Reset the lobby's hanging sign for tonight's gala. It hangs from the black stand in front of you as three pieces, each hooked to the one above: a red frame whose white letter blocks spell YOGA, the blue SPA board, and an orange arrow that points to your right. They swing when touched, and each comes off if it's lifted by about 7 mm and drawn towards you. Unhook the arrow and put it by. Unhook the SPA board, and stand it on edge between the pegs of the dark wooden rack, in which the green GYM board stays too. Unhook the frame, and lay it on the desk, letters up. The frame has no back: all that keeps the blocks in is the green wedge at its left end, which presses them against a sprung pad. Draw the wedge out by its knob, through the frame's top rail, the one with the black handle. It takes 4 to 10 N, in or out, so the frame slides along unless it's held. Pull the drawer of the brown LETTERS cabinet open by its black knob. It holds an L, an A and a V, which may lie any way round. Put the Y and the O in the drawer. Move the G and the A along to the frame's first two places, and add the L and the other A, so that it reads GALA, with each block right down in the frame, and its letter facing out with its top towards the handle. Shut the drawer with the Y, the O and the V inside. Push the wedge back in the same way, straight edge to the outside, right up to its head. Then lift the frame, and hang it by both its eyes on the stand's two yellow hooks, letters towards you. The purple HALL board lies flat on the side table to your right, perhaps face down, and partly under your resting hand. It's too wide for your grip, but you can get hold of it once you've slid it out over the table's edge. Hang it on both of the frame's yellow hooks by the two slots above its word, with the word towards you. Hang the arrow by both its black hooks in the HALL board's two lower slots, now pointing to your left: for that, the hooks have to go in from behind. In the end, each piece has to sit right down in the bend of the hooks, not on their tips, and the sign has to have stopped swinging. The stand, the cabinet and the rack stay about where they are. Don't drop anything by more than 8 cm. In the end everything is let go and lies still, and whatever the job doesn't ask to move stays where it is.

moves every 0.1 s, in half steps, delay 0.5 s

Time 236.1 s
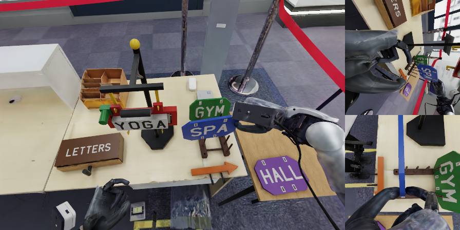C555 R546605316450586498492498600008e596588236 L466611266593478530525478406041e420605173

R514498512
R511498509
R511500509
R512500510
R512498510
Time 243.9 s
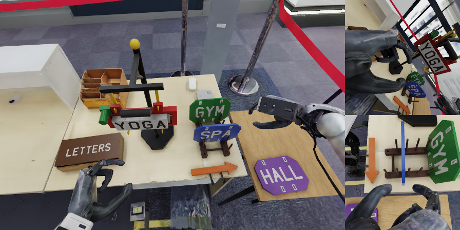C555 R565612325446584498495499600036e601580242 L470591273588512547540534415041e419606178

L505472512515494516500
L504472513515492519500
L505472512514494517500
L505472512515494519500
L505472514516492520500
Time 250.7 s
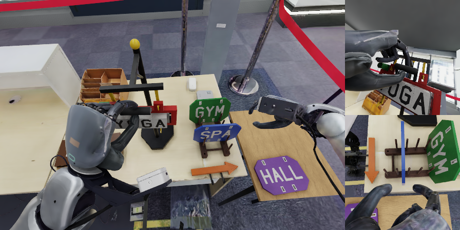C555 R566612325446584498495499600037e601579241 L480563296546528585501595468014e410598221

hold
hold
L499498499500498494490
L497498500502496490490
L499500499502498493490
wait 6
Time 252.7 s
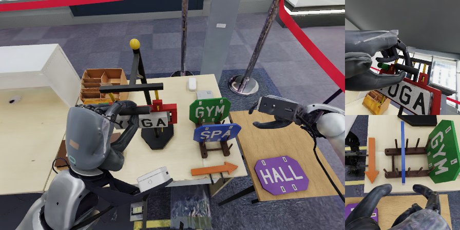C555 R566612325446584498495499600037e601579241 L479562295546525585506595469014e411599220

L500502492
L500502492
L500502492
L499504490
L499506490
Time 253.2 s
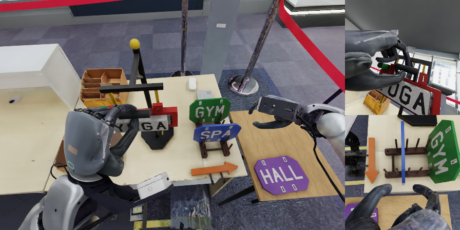C555 R566612325446584498495499600037e601579241 L480562293546525585506595469014e411599218

L500506492
L500504494
L500504497
L500504500
L500504500
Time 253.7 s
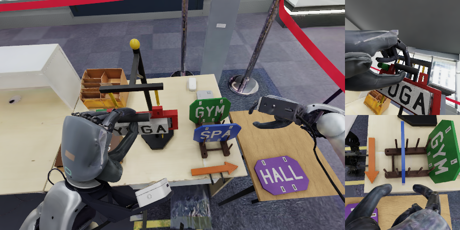C555 R566612325446584498495499600037e601579241 L480562290546525585507595469014e410600217

L500504500
L500504500
L500504500
L500504500
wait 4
L500514500492500500490
L500524500483498499490
L500528497480498499490
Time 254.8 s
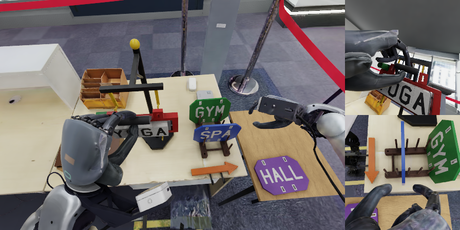C555 R566612325446584498495499600037e601579241 L480562289546525585506595469014e410600216

L503526497480500496490
L501526499482500495490
L501524499483500497490e518510478
L501526499482500498490e522512477
L506528497480500496490
L504516499489500497490
L503514500489500497490
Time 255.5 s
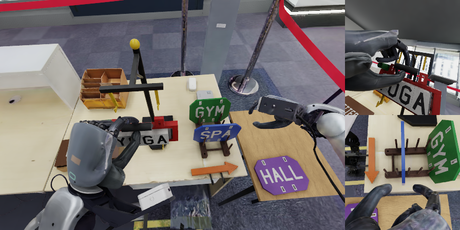C555 R566612325446584498495499600037e601579241 L480569289545538581507589455014e411601213

L501522501483500497490
L501526501483500497490
L501526501483500497490e523508481
L501522501487500498490e526508481
L507522499486500497490
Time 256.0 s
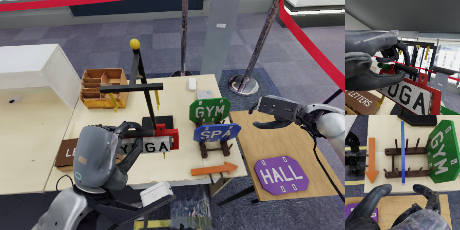C555 R566612325446584498495499600037e601579241 L480575289545548575508582443014e414603209

L504526502485500498490
L504526502485500498490
L503528503485498498490
L503526503485498498490
L504526504485500498490e523504489
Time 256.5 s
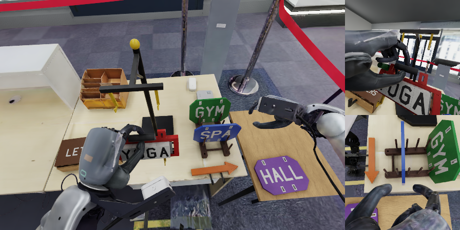C555 R566612325446584498495499600037e601579241 L480581290546557568510573432014e417604206

L504524504486500497490e524504488
L507526502485500495490
L506528503483500497490
L504528504485500498490
L503516503492500497490
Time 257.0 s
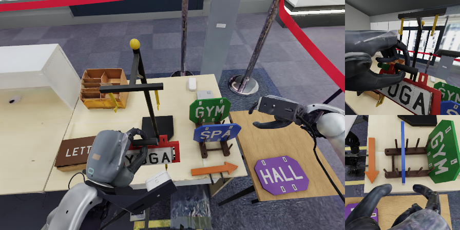C555 R566612325446584498495499600037e601579241 L480589291545566560511562423014e420605205

L503516503492500497490
L504524504487500498490
L504528504485500498490
L504524507486500497490
L504524507486500497490
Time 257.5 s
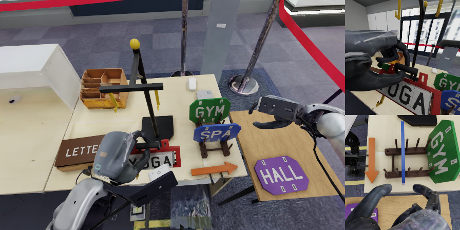C555 R566612325446584498495499600037e601579241 L481596292546573551512552415014e423605204

L503516506490500498490
R490502493500500500510 L504514504493500498490
R481506485501500499510 L505516506490500498490
R478512479501498499506 L504518507490500498490
R479512481 L504514507492500497490
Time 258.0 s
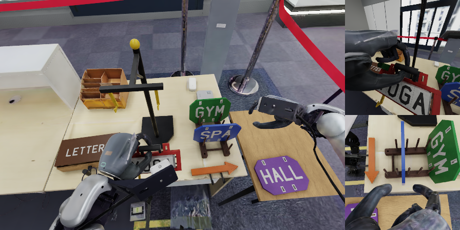C555 R566612325446584498495499600037e601580241 L481603292547578542513541410014e425605204

R479510481500500497500 L503516506490500498490
R477510481 L505516506490500498490
R478510479500498497500 L505516506490500498490
R482508484e507504490 L504512504492500497490
R481510485501498499511 L503512506492500497490
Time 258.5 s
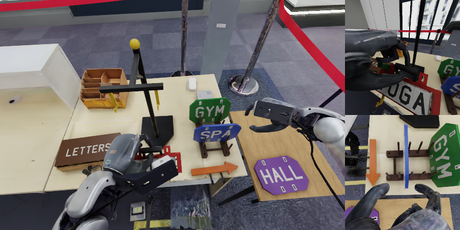C555 R562613323447585499495498600045e601582239 L481608294547581535514533406014e427605205

R482512484500498497511 L504516507490500498490
R478512482500500497506 L504518507490500498490
R475512482 L505518506492500497490
R474514481500498497500 L505518506492500497490
R475512482 L507516507490500498490
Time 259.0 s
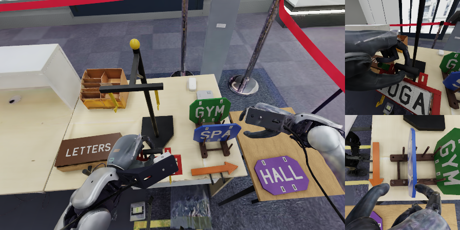C555 R556615319449586499494497600047e602585236 L481613294548583528514524404014e428604207

R475512482500498497500 L505516509490500498490
R478512485 L504510507493500498490
R478512485501498499510 L505512506493502498490
R475512485501498499510 L505516506492500497490
R474516484499498499505 L504518507490500498490
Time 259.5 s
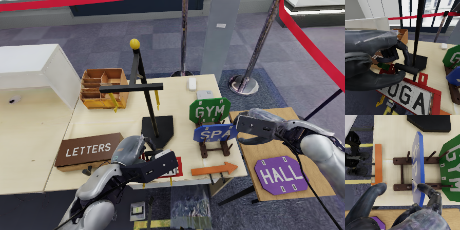C555 R551617315451587500493497600054e602587233 L482619296549585520515515402014e429604208

R474514484500498497500 L505516506490500498490e498494518
R474514484 L505516509492500497490
R474514484 L500518511490500498490
R474516484500498497500 L501518510490500498490
R476512486 L505512506493500498490
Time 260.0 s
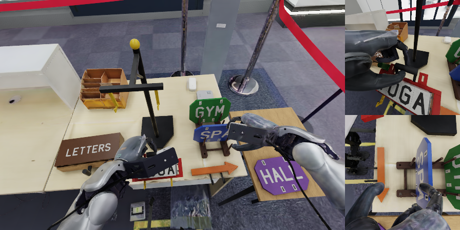C555 R546620311453588500492496600061e600589231 L482624297549586513515507401014e431603211

R478512488499500499509 L505512506493500498490
R476514486499500499509 L507516507492500497490
R472516485500498497505 L507516507490500495490
R474516486 L505516509492500497490e496490523
R474516486 L505516509490502498490e493490525
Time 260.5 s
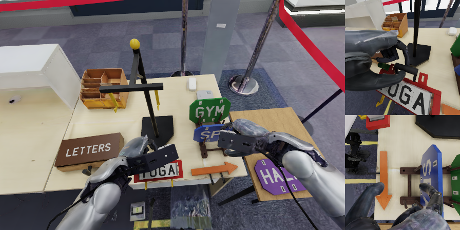C555 R540623308455589500491496599061e598592229 L482630298550587505515497401014e431601214

R474516486499498499500 L497518511492500500490
R472516485 L500516511492500500490
R478512488500500497500 L504512507493500498490
R478514488500500497507 L507510507493500498490
R475514488500498497507 L507514507492500497490
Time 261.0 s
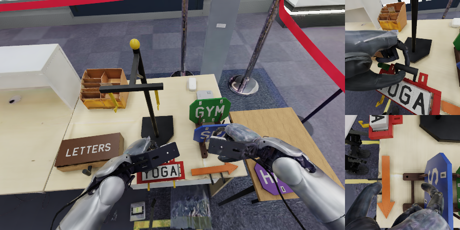C555 R535626305457590500491496599068e596594228 L483635299552586498515488402014e432600218

R474516486 L507512507492500497490
R475518488 L505512509492500497490
R475518488499500499500 L508514509492500497490e495484527
R475518488 L507514510493500498490e496484528
R473516489500498497500 L494514514494500500490
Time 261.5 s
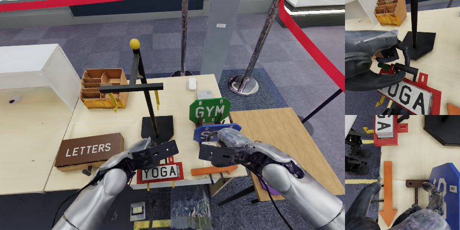C555 R529629302459591500490496599072e592595228 L483641300551585491516480403014e432598222

R478516488 L498510510496500498490
R478514491 L505504506
R476518489499500499500 L507502504499500499490
R475518488 L506502503
R475518488497498497500 L504502504
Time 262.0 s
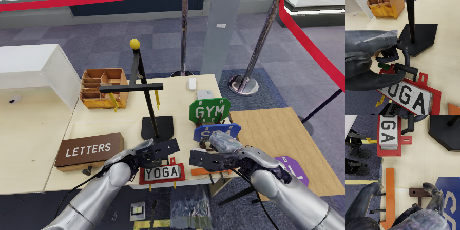C555 R523633300461592500489496599073e589597227 L483646301552584484515472405014e433595227

R475518488 L506504503499500499490e494490514
R473516489500500497500 L506504503e495490515
R475516491 L493504510
R478516488 L497502506
R481514491499498499500 L501502504
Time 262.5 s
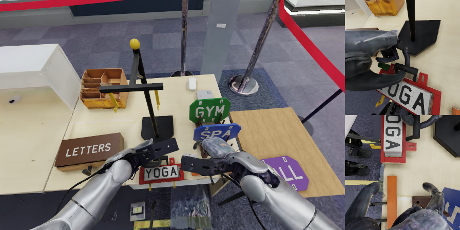C555 R518637298463593499488496599073e585599227 L483649302552583482515470406014e433593229

R481514491 L503500503
R482510492500500497500 L506500503
R483508494 L506500503
R485510492 L504498502
R486510494 L504498502
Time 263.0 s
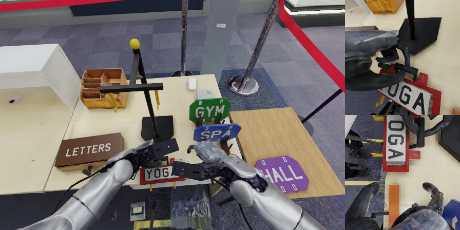C555 R512641296465594499488497599073e581600227 L483651302552583481516469406014e433592231

R489510494 L504500502e494494511
R489508494499498499500 L504500502e494492511
R489508494 L493498510
R489506497 L497498506
R489504497
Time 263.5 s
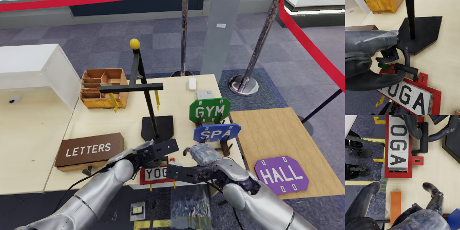C555 R509643294466594499488497599073e578601227 L483651302552583481516469406014e433591232

R489504497 L503498503
R490504495 L503500503
R490504495501500499500 L503498503
R490506495 L504498502
R489508494 L503500500
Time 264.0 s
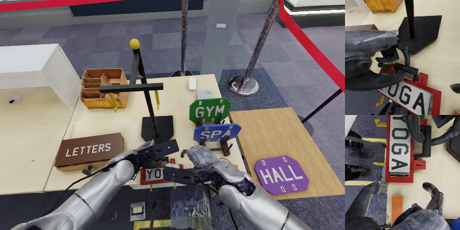C555 R507645293467594498487498599073e576601227 L483652302552583481515469406014e433590233

R492508494
R492508494499498499500
R493506496 L503500500e495494510
R494500497 L503500500499500499525e495494510
R496498498 L493500504499500501525
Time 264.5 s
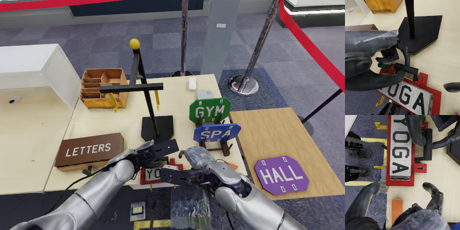C555 R505646293467595499487497599073e574601226 L483652302552583481515469406013e433590233

L496500504500500500517
hold
hold
hold
hold
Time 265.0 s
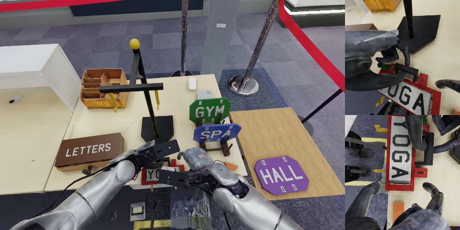C555 R504647292468595498487497599073e573601226 L484652302553583481515469406023e432589234

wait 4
L497488500
L493476501
L487478501
L489490500
L483492494504498504500
L475492491507498507500
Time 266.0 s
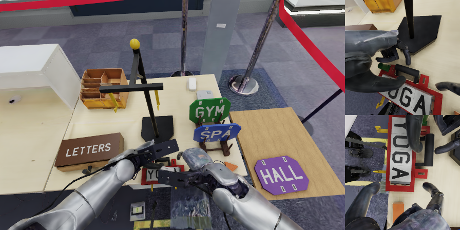C555 R503647292468595498486497599073e573601226 L484652303553583481515469406032e432589234

L471496489507498507500
L476500492504498504500
L479502492507498504500
L478504491510498507500
L476506486507498507500
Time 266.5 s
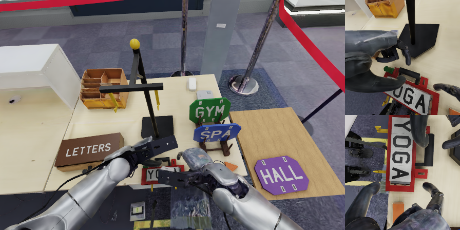C555 R503647292468595498486497599073e573601226 L482646303552584484516472405032e427591232

L476506489505498506500
L479504492505500506500
L481504491505500506500
L485504492504498504500
L485506492504498504500
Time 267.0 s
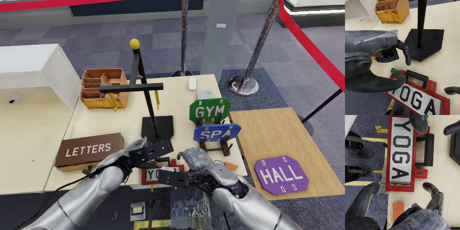C555 R503647292468595498486497599073e573601226 L477644302549587491518480404032e422595228

L488504492504500504500
L488504492504500504500
L486504494
L486506494503498503500e502512479
L486504494504498504500e506512478
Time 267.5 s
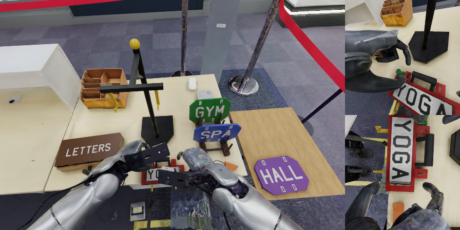C555 R503647292468595498486497599073e573601226 L473644300545589496520486403032e418597225

L499506484503500503500
L496504490
L490504493503500503500
L486504494
L488504492504500504500
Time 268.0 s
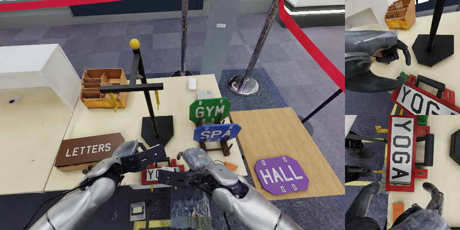C555 R503647292468595498486497599073e573601226 L470644300542591501522491403032e417598223

L488502492504498504500e506512478
L492504494e512512478
L506508489
L504504493
L499504496
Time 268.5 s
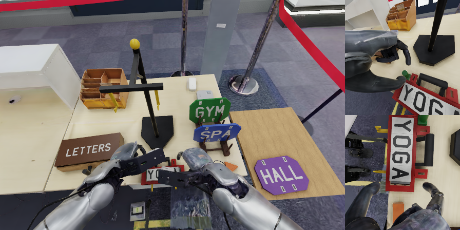C555 R503647292468595498486497599073e573601226 L469644299541591504521494403032e416599220

L499504496
L500502497
hold
hold
hold
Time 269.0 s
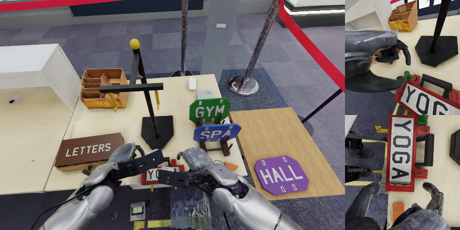C555 R503647292468595498486497599073e573601226 L468644298540592505522496403032e417601218

hold
R501512499
R502522496500502500500
R502526493
R500524492499502501500
R502522493 Le513506491
R500514494 Le516506488
R500514497 L507508493
R500516497 L503510497
R500516497 L500512500
R499514499 L500510500
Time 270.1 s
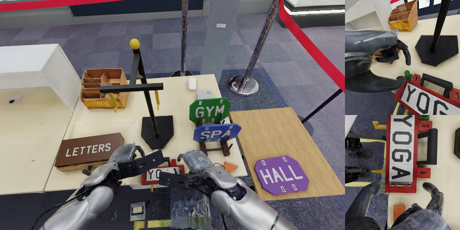C555 R504651291468595499488497599073e572602226 L467644298539592505523496403032e418601217

R499512499 L500508500
R500510500 L501506501
R500508500500502500500 L503506500e513502493
R500506500 L501506501e513502493
R501506499 L506510495
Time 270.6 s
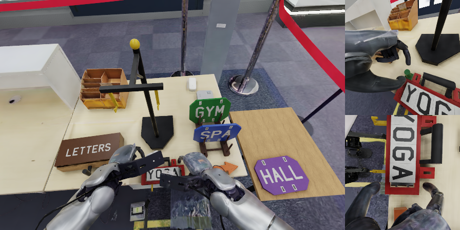C555 R504655291468595499488497599073e570602225 L467646298540592505523495403032e420601216

R501506499 L501510499
R500504497 L500510500
R500504497 L500510500
R500504497 L501508501
R500506497 L501506501
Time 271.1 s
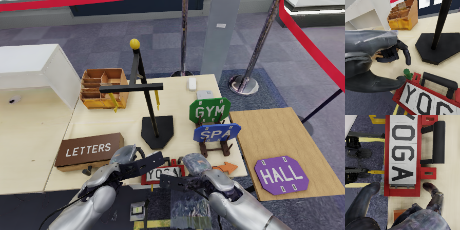C555 R504657291468595499489497599073e569602226 L467648298539592505522496403032e421602215

R500504497500500500460 L501504501
R500502497500500500460 L500506503
R501502499500500500460 L500504503
R501502499500500500460 L501500501503500500466
R501502499500500500460 L503498503503500500466
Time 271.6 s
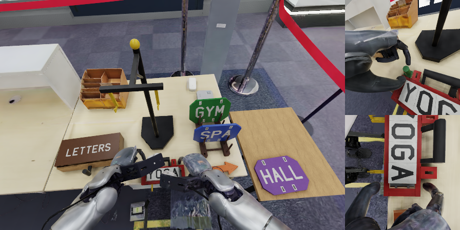C555 R504657291468595499489497599073e569602226 L467650298540592505523495403032e422602215

R501502499500500500460 L503500500500500500489
L501500501500500500490
L501500501500502500490
L501498501500502500490
hold
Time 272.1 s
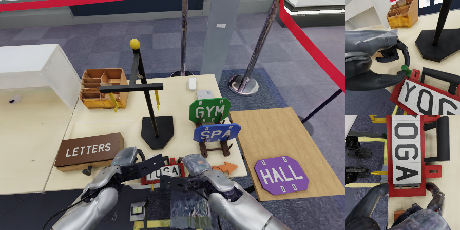C555 R504657291468595499489497599052e569602226 L467651298539592506523496403013e422602215

hold
hold
hold
L500498506
L498498510
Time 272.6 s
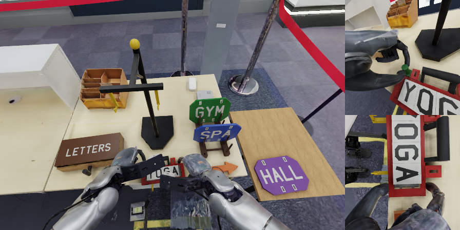C555 R504658291468595499489497599052e569602225 L467652298539592505522496403013e422602216

L497498511
L497498511
L497498511
L497498514
L497498514
L495498513
L497498508
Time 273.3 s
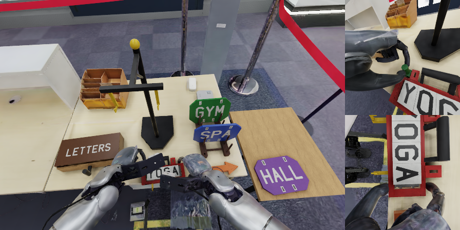C555 R504658291468595499489497599052e569602225 L467652299539592505522496402012e422601217

L497498506
L498498504
L498498504
L498498504
L498498504
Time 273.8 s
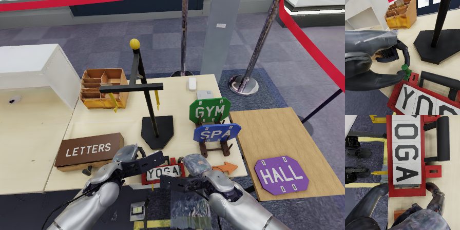C555 R504658291468595499489497599052e569602225 L467652301539592505521496402012e423600219

L498498504
L497498503
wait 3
L498498513
L496498523
L495498524
L496498523
L495498521
L496498520
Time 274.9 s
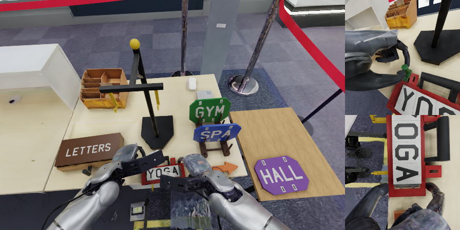C555 R504658291468595499489497599052e569602225 L467652301539592505522496403012e423600219

L497498517
L498498515
L498500515
L498500513
L498500510
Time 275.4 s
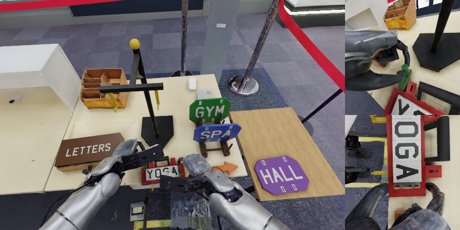C555 R504658291468595499489497599052e569602225 L466651307539592505522496403012e425597224

L498500510
L500500508e495488515
L501502504e494492514
L494502508
L496504507
